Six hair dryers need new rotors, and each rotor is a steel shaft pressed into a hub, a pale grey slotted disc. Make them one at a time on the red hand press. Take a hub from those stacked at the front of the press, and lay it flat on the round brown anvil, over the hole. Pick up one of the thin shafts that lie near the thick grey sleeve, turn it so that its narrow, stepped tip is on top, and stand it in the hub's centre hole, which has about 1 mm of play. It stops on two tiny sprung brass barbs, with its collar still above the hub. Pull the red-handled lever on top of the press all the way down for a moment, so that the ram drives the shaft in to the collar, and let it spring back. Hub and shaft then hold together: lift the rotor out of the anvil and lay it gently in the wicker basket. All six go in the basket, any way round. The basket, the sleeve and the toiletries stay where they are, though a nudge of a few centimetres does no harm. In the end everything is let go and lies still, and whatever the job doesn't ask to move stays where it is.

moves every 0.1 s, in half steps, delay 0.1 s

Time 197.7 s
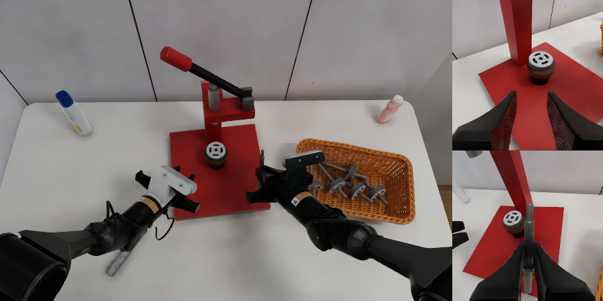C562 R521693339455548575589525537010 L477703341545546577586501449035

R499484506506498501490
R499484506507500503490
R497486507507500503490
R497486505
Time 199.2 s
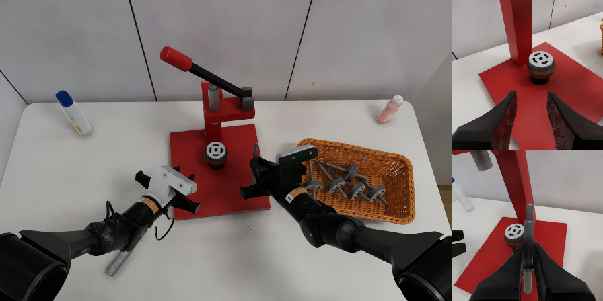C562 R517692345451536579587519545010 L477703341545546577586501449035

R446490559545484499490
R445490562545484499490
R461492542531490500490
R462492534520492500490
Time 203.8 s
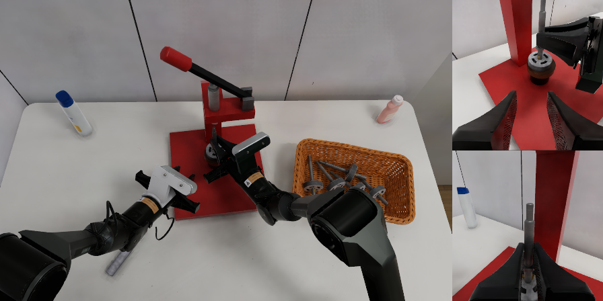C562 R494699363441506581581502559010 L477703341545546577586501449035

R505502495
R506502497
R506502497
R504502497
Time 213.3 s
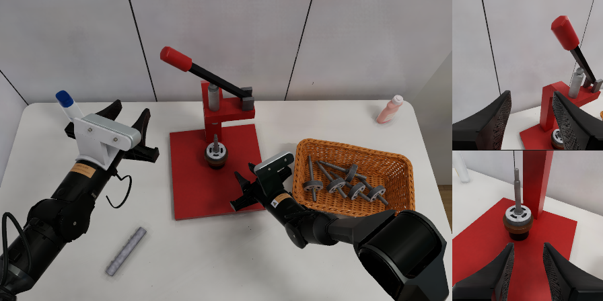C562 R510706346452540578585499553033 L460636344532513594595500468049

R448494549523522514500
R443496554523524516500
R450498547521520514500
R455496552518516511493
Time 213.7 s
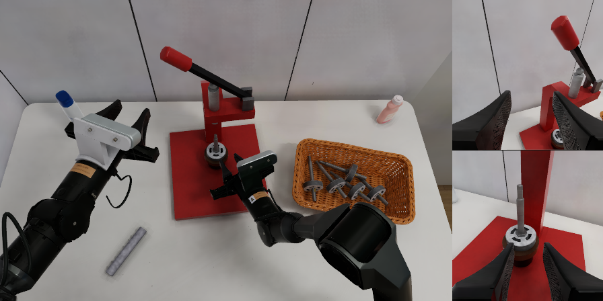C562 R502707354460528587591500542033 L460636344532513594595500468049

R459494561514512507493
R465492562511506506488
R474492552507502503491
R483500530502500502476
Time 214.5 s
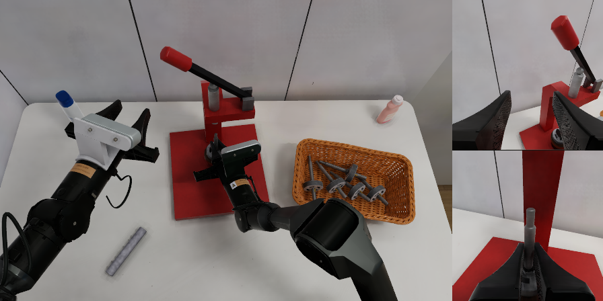C562 R494706364464519591593502536010 L460636344532513594595500468049

R497504507
R499504504
R499478504
R501454504
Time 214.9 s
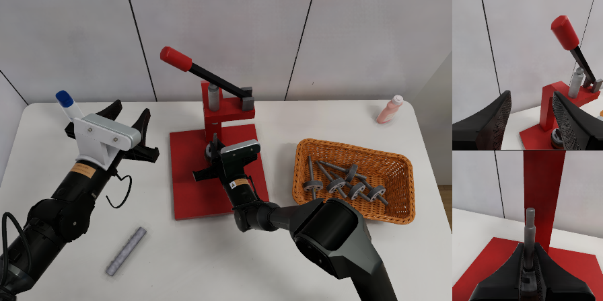C562 R494706365464519591593502536010 L460636344532513594595500468049

R500428502
R500402500
R510404498507502503490
R520416496509502504490
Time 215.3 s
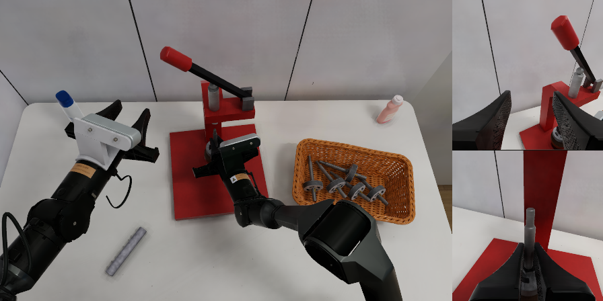C562 R494700365465524591593501536010 L460636344532513594595500468049

R548442495509500504490
R572464494507500503490
R576470495507500505490
R577466497509500506490
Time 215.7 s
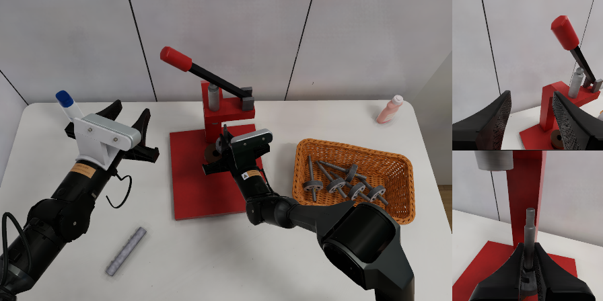C562 R502696364466525591593500535010 L460636344532513594595500468049

R577458497511498506490
R579454497513498506490
R555454499513498506490
R551448510510498500490
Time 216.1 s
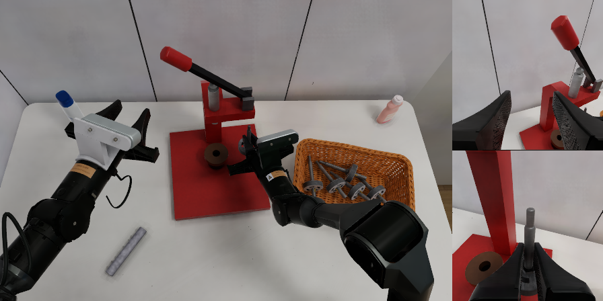C562 R516696363467526591594500535010 L460636344532513594595500468049

R553440522509498494490
R563436530506498491490
R547446521507500493490
R547434533502500481490
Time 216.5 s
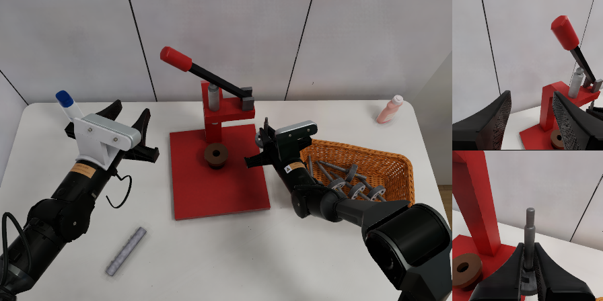C562 R527692367468528591594496534010 L460636344532513594595500468049

R554414546498498470490
R565406548495496464490
R573410541493496463490
R554432524495496473490
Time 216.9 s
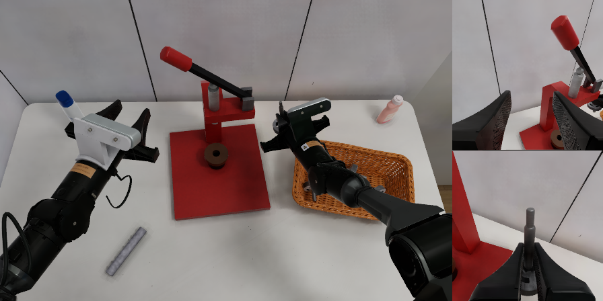C562 R537685373473539588592484535010 L460636344532513594595500468049

R553448512490494471490
R561454508486492468490
R569462501481490465490
R576466495479490465490
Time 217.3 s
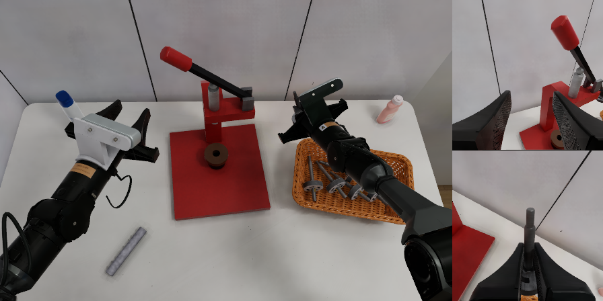C562 R547682375478554582587473541010 L460636344532513594595500468049

R573480486475488468490
R569490480472488473490
R568498472471488475490
R565504467469488478490
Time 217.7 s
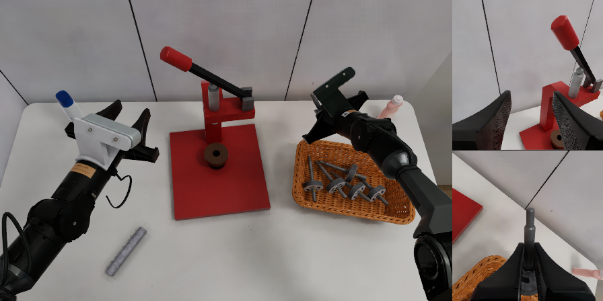C562 R560683373485571569578466552010 L460636344532513594595500468049

R562512461466488480490
R561518457464486481490
R560522452462486483490
R556520452464486485490
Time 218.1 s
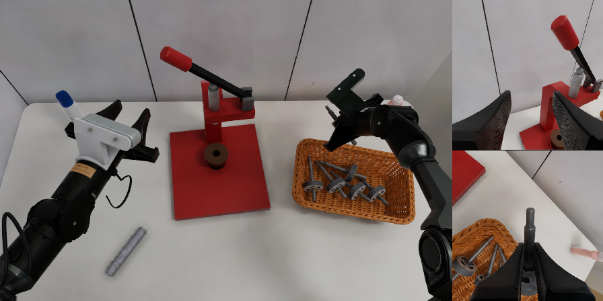C562 R570687366488586550572472564010 L460636344532513594595500468049

R538510466475490489490
R531504469480490492490
R528502474482492493490
R526500475483492495490
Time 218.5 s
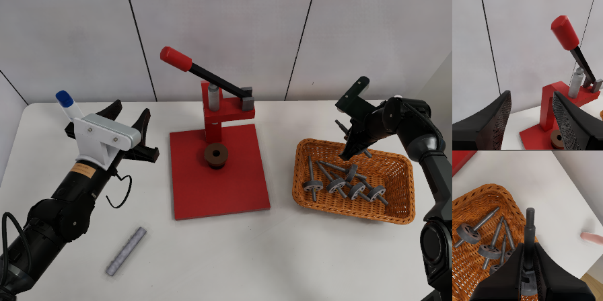C562 R576691359490594534566481572010 L460636344532513594595500468049

R524500477485494495490
R519498482489494496490
R516496487493496495490
R514494489493496497490
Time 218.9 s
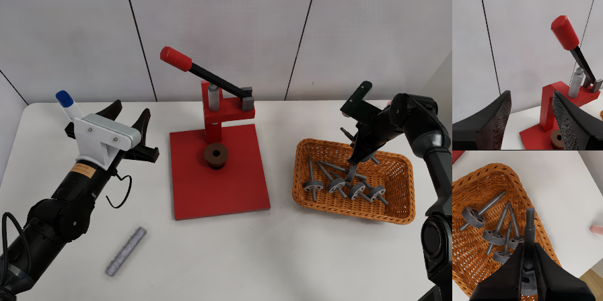C562 R580693355491597524564487576010 L460636344532513594595500468049

R512494489493496497490
R514494487493496497490
R511494486493496497490
R510492490495498497490
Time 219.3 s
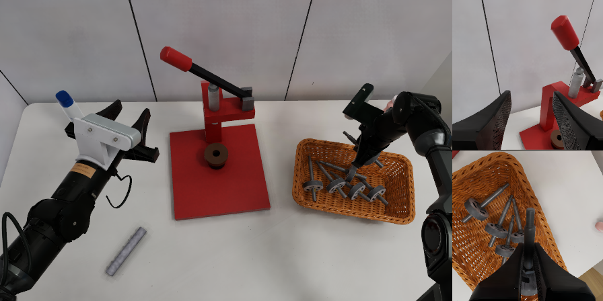C562 R581693353491598519562491578010 L460636344532513594595500468049

R507490496
R504490499
R504490501
R504492501
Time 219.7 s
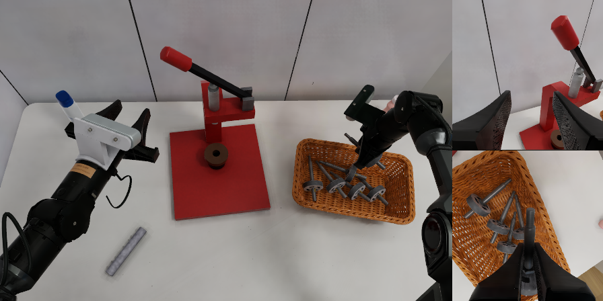C562 R582693352491598517561492578010 L460636344532513594595500468049

R502490502
R502492502
R502492500
R500494500
R500494500
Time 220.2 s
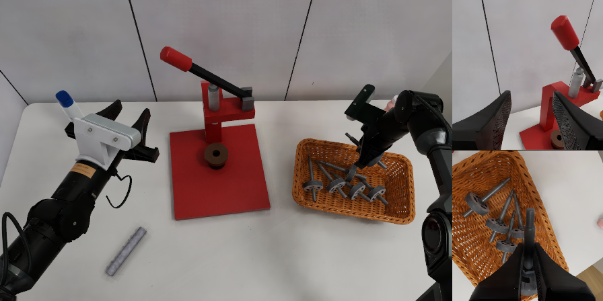C562 R583693352492598517561491579010 L460636344532513594595500468049

R500496500
R498496500
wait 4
R509504496500492498490
R519506492499486496490
R535512489497474494490
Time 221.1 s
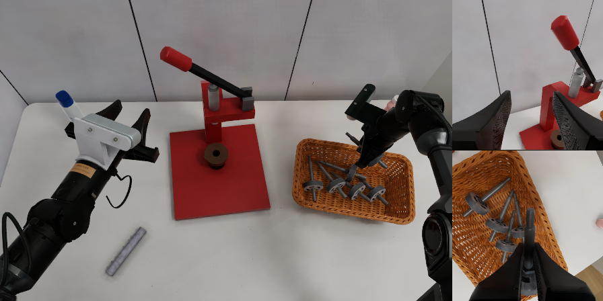C562 R583692352492598518560491579010 L460636344532513594595500468049

R546520485495468493490
R550544484490464492490
R548566484488464492490
R530590488485474497490
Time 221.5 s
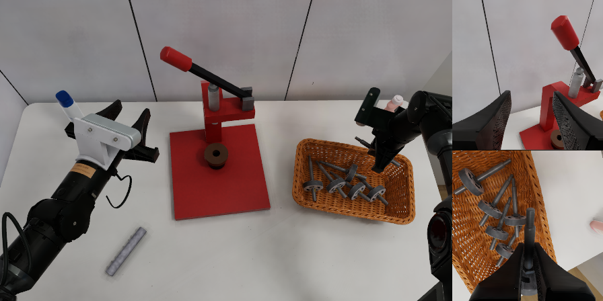C562 R590694351493598516546489588010 L460636344532513594595500468049

R517602491486486501490
R505594495488494502490
R501586496490498502490
R500580498491498504490
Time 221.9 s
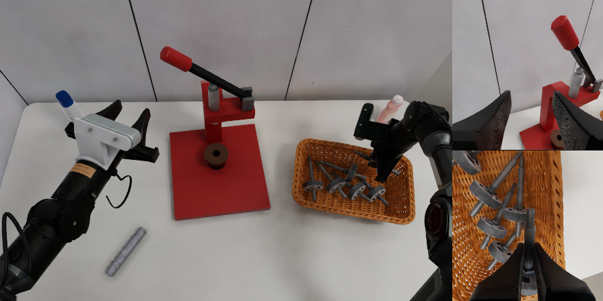C562 R593707349493599508538495592010 L460636344532513594595500468049

R500568498493500504490
R499558496494500503490
R497540494
R495526495
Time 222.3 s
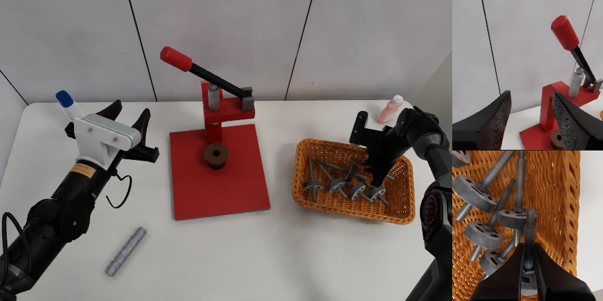C562 R594716350492600506538497592010 L460636344532513594595500468049

R495518493496500503514
R495516493496500503513
R495516493496500503511
R495516493
